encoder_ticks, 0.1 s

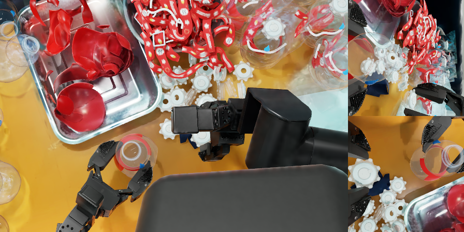R joints -12 -32 59 -121 16 74 41, 254 -61 146, 7 29 -95, 97 -26 -1, 49. L joints 18 21 -18 -66 1 -33 -30, 269 96 107, 58 -73 -37, -78 -62 0, 67. Camera 145 39 1148, 17 -5 -98, -30 -95 0
1911,1680,2717,670,2234,2887,2517,49,2248,2287,1842,1296,2062,1672,1710,67

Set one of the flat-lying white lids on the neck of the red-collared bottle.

1773,1736,2838,657,2252,2955,2591,5,2248,2288,1842,1296,2062,1672,1710,58
